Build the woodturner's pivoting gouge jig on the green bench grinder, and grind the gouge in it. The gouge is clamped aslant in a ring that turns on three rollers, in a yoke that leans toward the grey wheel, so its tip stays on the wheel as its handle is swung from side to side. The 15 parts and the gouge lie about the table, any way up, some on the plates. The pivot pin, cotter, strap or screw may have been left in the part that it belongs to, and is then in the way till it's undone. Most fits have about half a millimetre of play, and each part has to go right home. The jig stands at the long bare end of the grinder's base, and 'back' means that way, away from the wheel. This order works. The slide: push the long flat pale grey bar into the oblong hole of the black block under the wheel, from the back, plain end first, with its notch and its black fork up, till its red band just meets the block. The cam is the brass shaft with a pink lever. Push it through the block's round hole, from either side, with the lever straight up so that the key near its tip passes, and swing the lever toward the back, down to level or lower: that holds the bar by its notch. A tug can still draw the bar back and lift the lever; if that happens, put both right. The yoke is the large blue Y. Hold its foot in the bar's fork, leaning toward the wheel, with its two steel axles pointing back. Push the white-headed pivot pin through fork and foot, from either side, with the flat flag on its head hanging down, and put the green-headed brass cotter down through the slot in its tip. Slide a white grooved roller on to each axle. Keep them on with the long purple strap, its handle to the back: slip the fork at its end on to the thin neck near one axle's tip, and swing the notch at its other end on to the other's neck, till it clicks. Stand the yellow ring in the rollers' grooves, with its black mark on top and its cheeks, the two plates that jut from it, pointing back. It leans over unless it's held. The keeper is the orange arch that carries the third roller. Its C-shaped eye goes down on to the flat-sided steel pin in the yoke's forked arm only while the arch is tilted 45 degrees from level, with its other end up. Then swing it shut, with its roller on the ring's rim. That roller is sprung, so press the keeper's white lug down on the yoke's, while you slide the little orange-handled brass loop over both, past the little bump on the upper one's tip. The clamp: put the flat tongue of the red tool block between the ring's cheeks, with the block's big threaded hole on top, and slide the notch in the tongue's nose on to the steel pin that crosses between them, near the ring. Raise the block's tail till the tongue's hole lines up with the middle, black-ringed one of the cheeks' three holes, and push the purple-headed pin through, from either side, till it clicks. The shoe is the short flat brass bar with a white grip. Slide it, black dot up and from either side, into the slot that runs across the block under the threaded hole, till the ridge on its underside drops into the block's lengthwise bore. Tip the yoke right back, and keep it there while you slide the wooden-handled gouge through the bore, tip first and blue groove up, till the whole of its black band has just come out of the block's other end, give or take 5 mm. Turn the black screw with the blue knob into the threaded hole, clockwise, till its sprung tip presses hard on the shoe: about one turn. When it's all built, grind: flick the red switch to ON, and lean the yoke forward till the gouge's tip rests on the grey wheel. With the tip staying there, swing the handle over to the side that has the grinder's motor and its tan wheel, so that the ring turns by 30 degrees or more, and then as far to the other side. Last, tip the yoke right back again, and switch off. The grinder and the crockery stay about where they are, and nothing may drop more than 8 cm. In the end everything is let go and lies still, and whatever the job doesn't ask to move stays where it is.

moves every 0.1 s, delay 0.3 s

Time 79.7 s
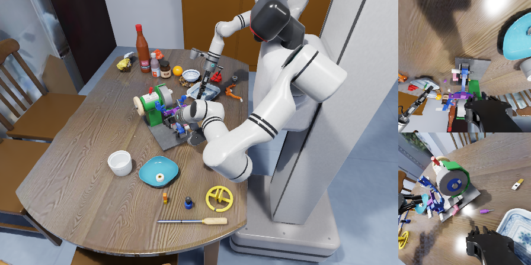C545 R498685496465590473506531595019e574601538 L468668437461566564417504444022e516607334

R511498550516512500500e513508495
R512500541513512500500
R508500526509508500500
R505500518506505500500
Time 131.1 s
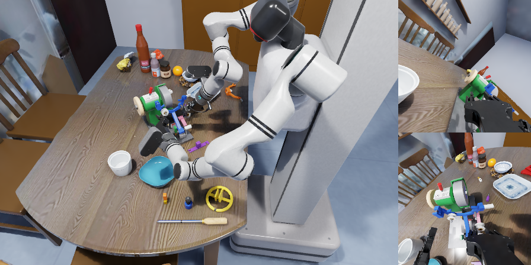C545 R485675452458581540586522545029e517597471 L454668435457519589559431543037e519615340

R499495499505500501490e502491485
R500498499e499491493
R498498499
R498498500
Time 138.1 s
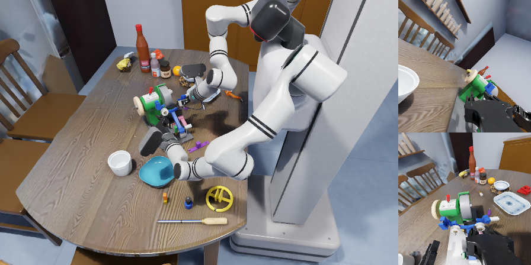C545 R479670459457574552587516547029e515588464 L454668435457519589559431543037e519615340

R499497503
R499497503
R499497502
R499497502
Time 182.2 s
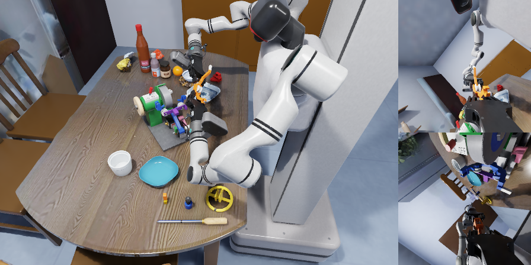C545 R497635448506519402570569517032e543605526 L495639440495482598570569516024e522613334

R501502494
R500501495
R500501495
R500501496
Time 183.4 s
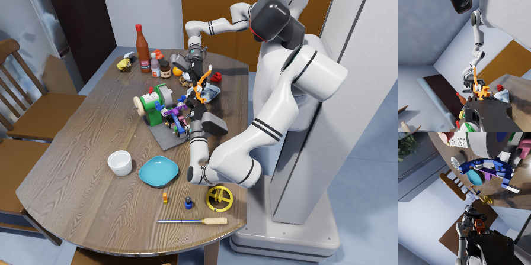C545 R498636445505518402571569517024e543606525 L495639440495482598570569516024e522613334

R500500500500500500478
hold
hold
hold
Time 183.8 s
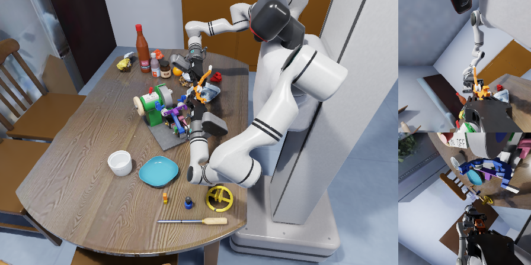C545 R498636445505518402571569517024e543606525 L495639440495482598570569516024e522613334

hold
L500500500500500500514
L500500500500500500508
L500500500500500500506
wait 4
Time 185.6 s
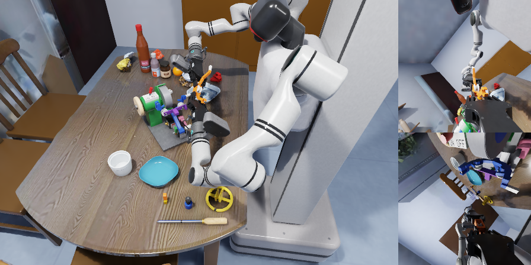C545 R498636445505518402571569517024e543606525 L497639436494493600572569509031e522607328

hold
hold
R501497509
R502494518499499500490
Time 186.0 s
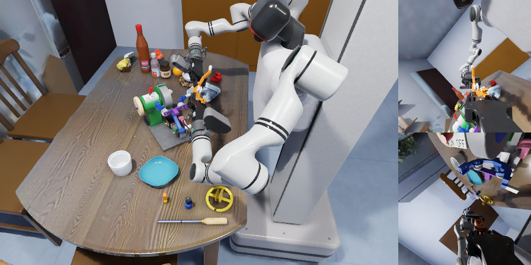C545 R498636445505518402571569517024e543606525 L497640436494495600572568508031e522604325

R506488522497498500490
R511483520495497499490
R517478518493497499490 L503499503489499497500
R521475518492496498490 L507498505479498494500
R523476516492496498490 L507500498474498493500
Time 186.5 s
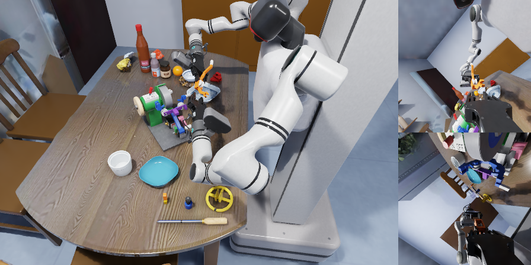C545 R501632452509513401571569515024e544605526 L497640436494495600573568508031e522600323

R520478513492496498490 L505506491472498492500
R515484509494497499490 L505509483471498492500
R509490506497499499490 L506512476471498493500e486434507
R504495503 L506517466471498493500e488432516
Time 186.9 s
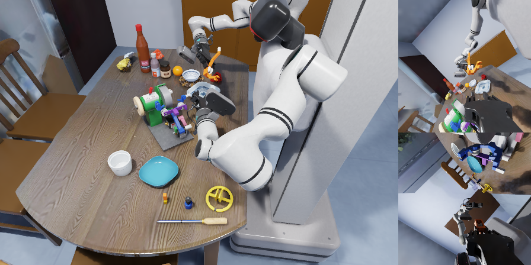C545 R510622458515501401572569512024e546604528 L501640436493529596581558489031e519583319

R501498502 L507519461472499493500
L506519460478498497500
L501509475489500500500
L500504489496501500500
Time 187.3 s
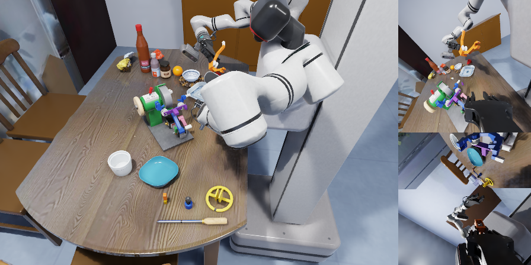C545 R512619459516498401572568511024e547604529 L506648423498565576590535472031e514560322

L498501497499503502500
hold
hold
hold
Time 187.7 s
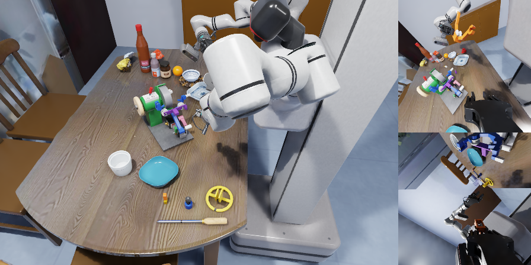C545 R512619459516499401572568511024e547604529 L506650417497572569590532470031e514551325

hold
L479493505499505515500
L458486509498509529500
L450490500494506530500
L452498489491503525500
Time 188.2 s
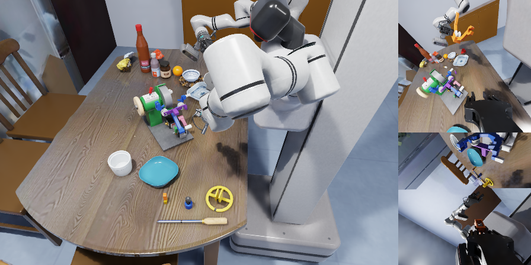C545 R512619460516499401572568511024e547604529 L503649417494572569586539467031e514551325

L460508475488500518500
L467517465486497512500
L479523458484497506500
L488528453485495500500
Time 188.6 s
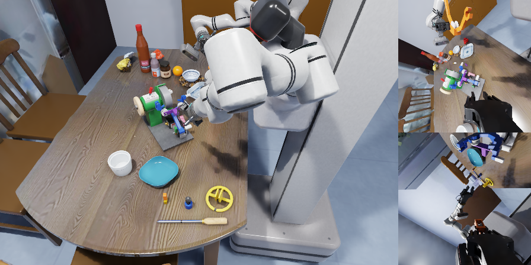C545 R512619460516499401572568511024e547604529 L483649412469575559563562454031e514550326

L501530451486494495500
L508531449486494492500
L518530452488494489500
L523529454490494487500
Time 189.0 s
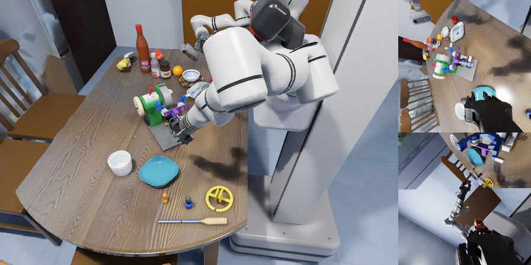C545 R512619460516499401572568511024e547604529 L478659395466584542563554444031e514550326

L532527458492493485500
L536525459493491483500
L541522463496490482500
L544520466498486481500
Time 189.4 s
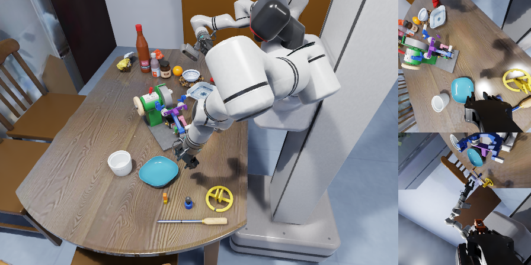C545 R512619460516499401572568511024e547604529 L488670377479594527574533442031e516552323

L542516471499486482500
L539513476500487483500
L528508485500489488500e517515483
L520505490500492492500e517516484
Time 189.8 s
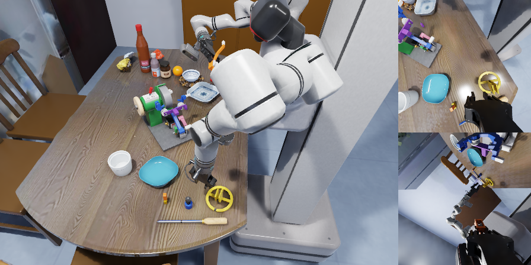C545 R512619460516499401572568511024e547604529 L506679362502598522588508454031e520556318

L512504493500497496500
L506502497
hold
hold
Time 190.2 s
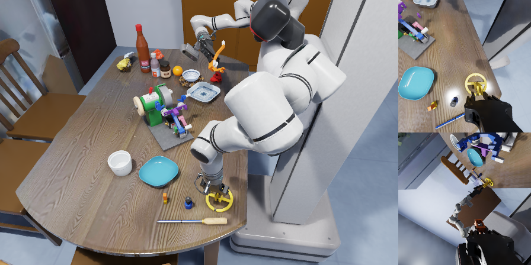C545 R512619460516499401572568511024e547604529 L513681358510597522592500462031e524559314

hold
L502502502
L502505502
L503506502
L502506502e507515493
L502507501e509517492
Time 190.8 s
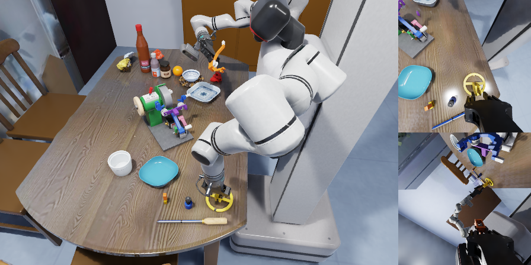C545 R512619460516499401572568511024e547604529 L513682359510597522592500462031e525561313

L506508499
L504507500
L501507502
L501507501e504513497
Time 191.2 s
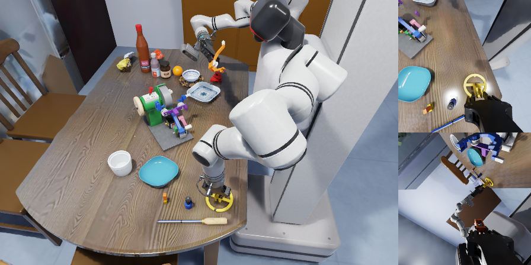C545 R512619460516499401572568511024e547604529 L514684360510597522592500462031e526565312

L502507502e505514496
L504508501
L503507501
L501506500
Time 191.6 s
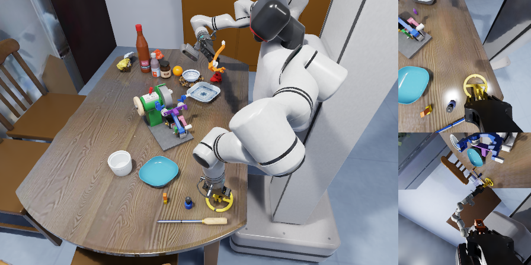C545 R512619460516499401572568511024e547604529 L513687361509597523592500462031e526569312

L501505500
L501503500
hold
hold
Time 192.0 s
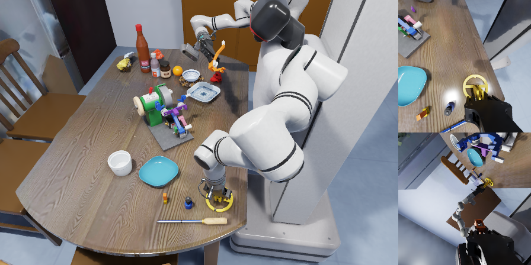C545 R512619460516499401572568511024e547604529 L514689361510597522592500462031e526571311

hold
hold
L500500500500499499469
L500500500500499499469
L500500501500500500481
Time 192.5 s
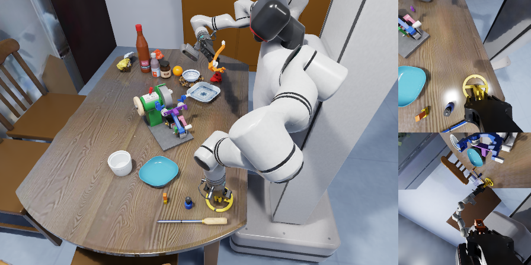C545 R512619460516499401572568511024e547604529 L514689361510597523593499462025e526572311

L500500501500501500483
L500500501500501500483
L500500501500500500483
hold
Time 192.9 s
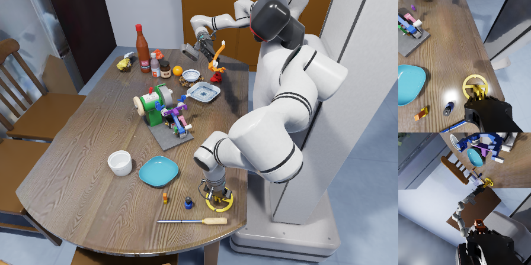C545 R512619460516499401572568511024e547604529 L514689361510597522593499463018e526572311

hold
hold
hold
R488488498506502511490 L501489502501499499490
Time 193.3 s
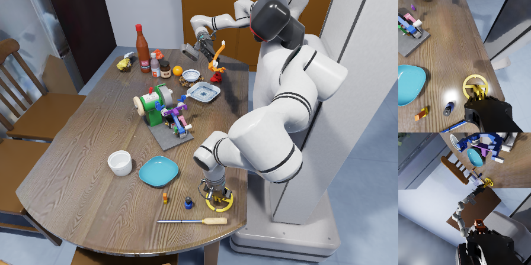C545 R512619460516499401572568511024e548602530 L514689361510597522593499463018e526571311

R476476496513505523490 L501478505502498499490
R469473496518505529490 L498472513504493497490
R469480497520505529490 L498472519506489494490
R467487496521502529490 L498470531510482490490
R467492497522500529490 L499469538512477487490
R467496496523498529490 L498467542512473483490
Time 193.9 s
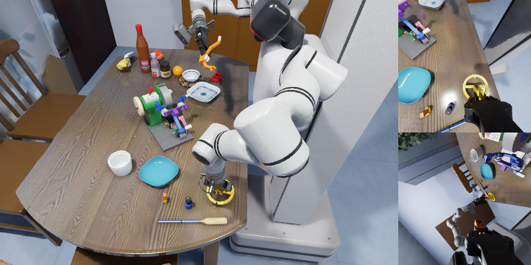C545 R501610457505524403545586524024e548592535 L514680366513595529596496471018e528567311

R467500495523497528490 L499467543512472481490e504510497
R466505495524494527490 L496467545512472480490e503514497
R466509495526493526490 L498469543512472477490
R467514495527491524490 L494469542511471476490
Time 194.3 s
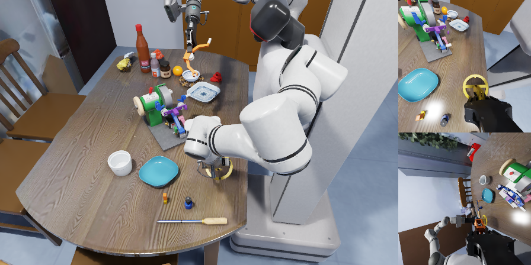C545 R488608456491553415509585552024e544580536 L513666383517585551597476507018e528567311

R467516495527489523490 L492469541510471475490
R466524494528488521490 L489471540509472474490
R467529492528487519490 L488473538508473474490
R472530492525487515490 L487476536508473473490e498516501
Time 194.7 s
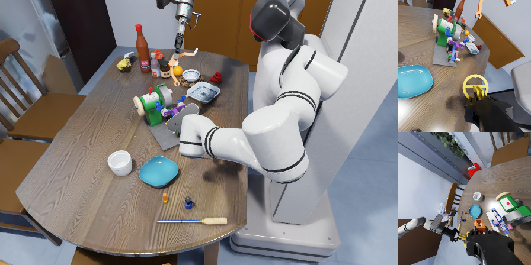C545 R474615455477575438476557579024e535570531 L511654400518569570572442538018e528571310

R476529492522488512490e475503471 L486478535508473472490e500518501
R483523494515492508490e482506478 L486482533508474471490
R490517495510494505490 L485484532508474470490
R495508497505497502490 L483486531509474469490
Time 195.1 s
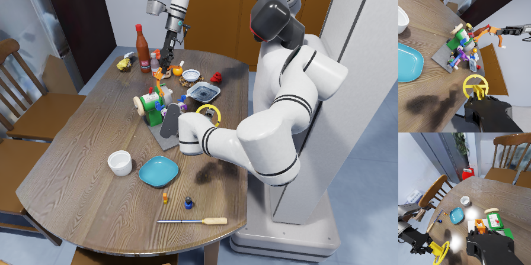C545 R462627453467587464453518587024e525567522 L505645415511554583523417551018e526575311

R498501497 L482488530509475469490
L481492528509475469490
L481494527510476470490e499526506
L480498525511476469490e503533507
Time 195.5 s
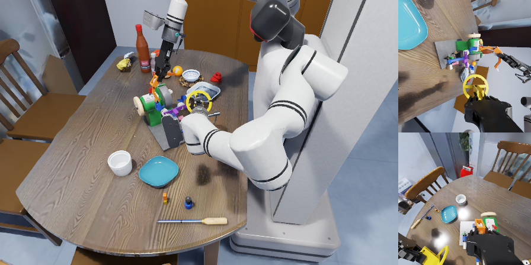C545 R459631452465589470449509585024e521568517 L498639427499541591465415538018e525581313

L480501523512476470490
L480506522513476471490
L480511520514476471490
L479516518515476472490
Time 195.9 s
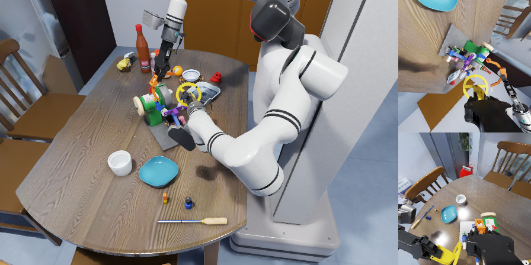C545 R459631452465589470448509585024e521568516 L489639437482532593422437506018e526593317

L478518517517476473490
L482519515516479478490
L486518512515482482490
L490513508511488488490
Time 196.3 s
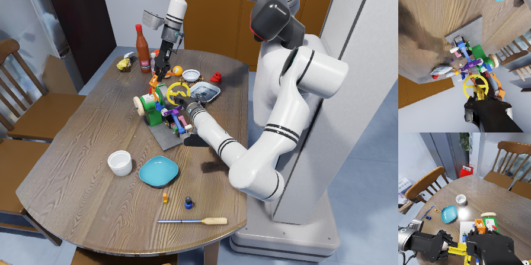C545 R459631452465589470448508585024e521568516 L480645444461524589409475467018e533610324

L494508506508492492490
L496501503504496497490
L499499501
hold
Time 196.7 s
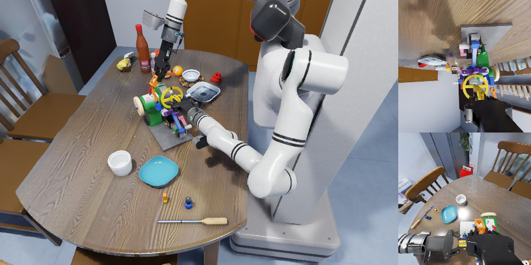C545 R459631452465589470448508585024e521568516 L475652447448519583415499448018e544624333

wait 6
L500503501
L500506501499501500490
L500505500
L500504500
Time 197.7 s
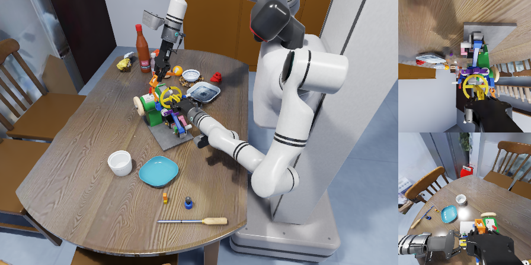C545 R459631452465589470448508585024e521568516 L475652448448519583415500447018e546625335

L501506500
L501505500
L501505500
L501507500
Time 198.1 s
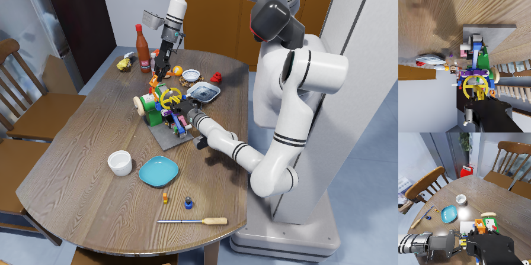C545 R459631452465589470448508585024e521568516 L475654447448520583415499447018e546626335

L501506500
L501503500
L500503500
L500503500
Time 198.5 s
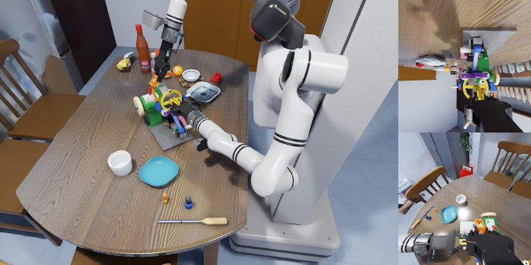C545 R459631452465589470448508585024e521568516 L475656447448520583415499448018e546626336

hold
hold
hold
hold
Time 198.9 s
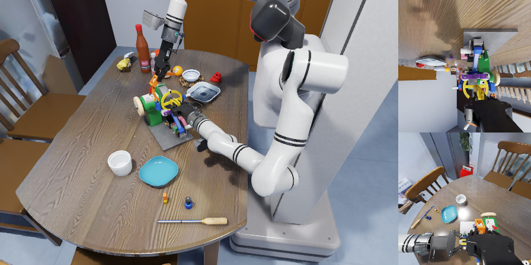C545 R459631452465589470448508585024e521568516 L475656447449519584415499448018e546626336

hold
hold
R500502501499500500490
R499504503498500499490
R499504503
R499502502
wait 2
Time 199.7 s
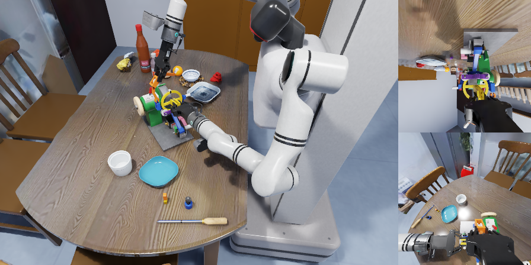C545 R459632453466589469448510585024e521568517 L475656447449519584415499448018e546626336

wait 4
R500503500
R500506500
R501508500500500499490
R501508500
R501508499
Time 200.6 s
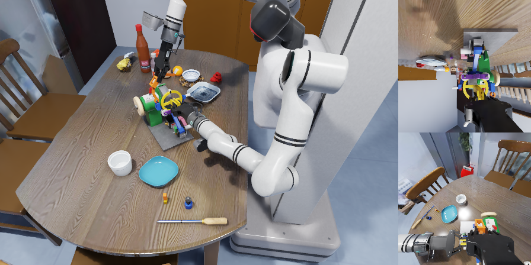C545 R459634453466589468448511585024e522570517 L475656447449519584415499448018e546626336

R501508499
R501507500
R501505500
R501503500
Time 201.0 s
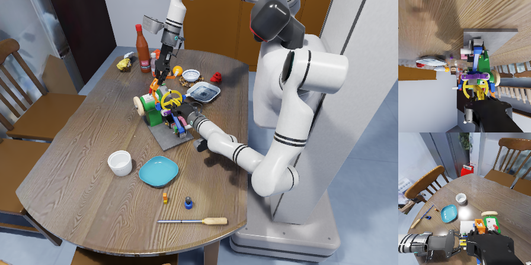C545 R459636453467589468448511585024e522571517 L475656447449519584415499448018e546626336

hold
hold
hold
R504502502497501505490
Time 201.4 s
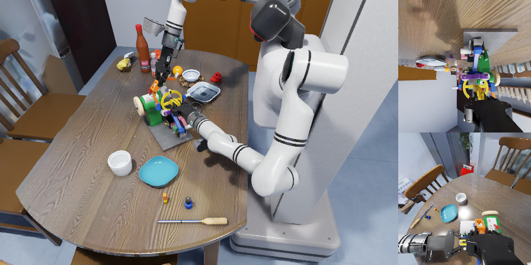C545 R459637453467589468448511585024e524573519 L475656447449519584415499448018e546626336

R508503504494502510490
R510504506492502512490
R510504506492502512490
R510505506492502512490
R510506506492501513490
R509506505492501513490
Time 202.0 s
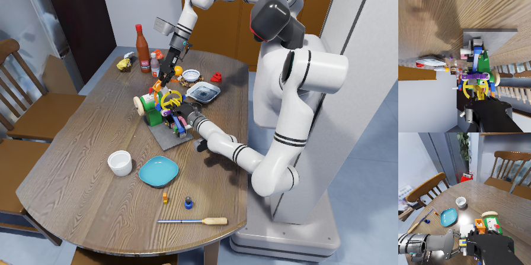C545 R462639454452579461449511585024e533578528 L475656447449519584415499448018e546626336

R508506505492502511490
R506504503495501507490
R505504502496501506490
R504504502496501507490
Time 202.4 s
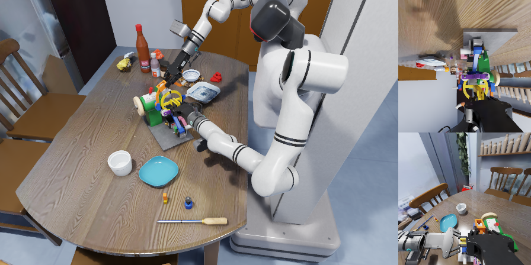C545 R466641456438564454448511585024e547588536 L475656447449519584415499448018e546626336

R505505502495501507490
R504504501496501505490
R504503501497501505490
R504503501497501506490
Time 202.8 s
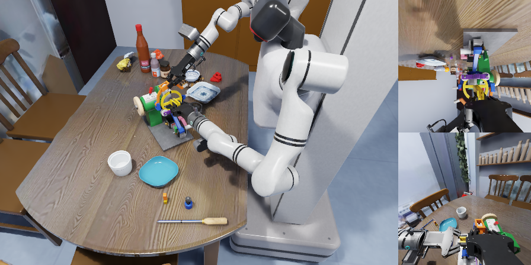C545 R468643457432554451448511585024e558597537 L475656447449519584415499448018e546626336

R503502501497501503490
hold
hold
hold
